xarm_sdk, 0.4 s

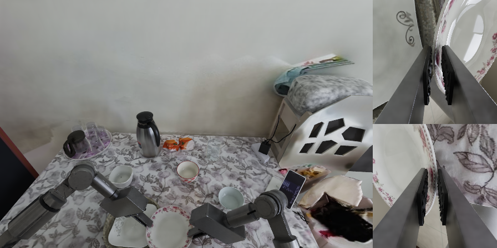R 329 -24 82, 9 60 -80, -16 -78 -60, 9. L 366 147 81, -18 -59 -79, -16 -78 61, 9. Base. Camera 56 1 798, 79 0 -61, 0 -100 0
right.set_servo_cartesian([329.1, -24.4, 81.8, -142.8, 1.3, -10.5])
right.set_gripper_position(84)
left.set_servo_cartesian([366.2, 147.4, 81.0, 142.2, 2.9, -13.6])
left.set_gripper_position(83)
base.move(0.0, 0.0, 0.0)

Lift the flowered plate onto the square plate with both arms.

right.set_servo_cartesian([336.0, -2.0, 81.8, -143.0, 1.6, -10.1])
right.set_gripper_position(22)
left.set_servo_cartesian([371.8, 170.1, 80.1, 142.0, 3.1, -13.2])
left.set_gripper_position(20)
base.move(0.0, 0.1, 0.0)
